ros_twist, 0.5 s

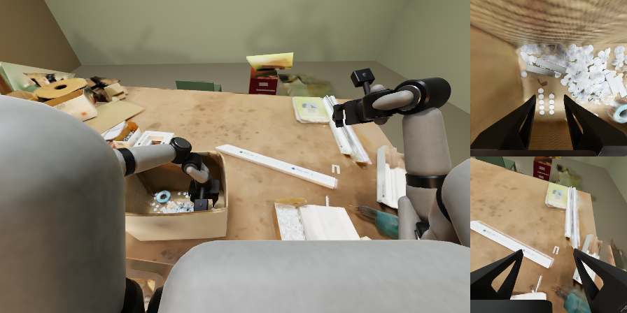R 553 -309 345, 75 -13 -65, 2 -98 21, 89. L 396 164 61, -20 1 -98, -3 100 2, 49. Base. Camera 62 58 659, 70 0 -72, 0 -100 0

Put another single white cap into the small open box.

right_twist: {linear: {x: 0.000, y: 0.000, z: 0.000}, angular: {x: 0.00, y: 0.00, z: 0.00}}
right_gripper: {position: 0.089}
left_twist: {linear: {x: 0.001, y: -0.006, z: -0.038}, angular: {x: 0.00, y: 0.00, z: 0.00}}
left_gripper: {position: 0.050}
cmd_vel: {linear: {x: 0.000, y: 0.000}, angular: {z: 0.000}}
